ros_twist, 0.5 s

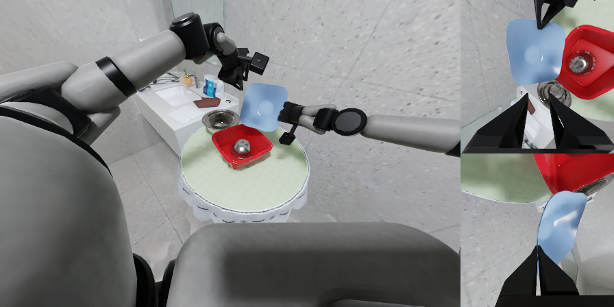R 570 -155 199, 89 19 -42, -6 95 30, 1. L 584 12 307, 45 -42 -79, -68 41 -61, 36. Base. Camera 65 60 482, 70 -1 -71, -1 -100 0

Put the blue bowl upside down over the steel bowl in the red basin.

right_twist: {linear: {x: -0.004, y: 0.105, z: 0.076}, angular: {x: -0.51, y: -0.60, z: 0.18}}
right_gripper: {position: 0.000}
left_twist: {linear: {x: 0.020, y: -0.012, z: 0.100}, angular: {x: -0.07, y: -0.03, z: 0.18}}
left_gripper: {position: 0.036}
cmd_vel: {linear: {x: 0.000, y: 0.000}, angular: {z: 0.000}}
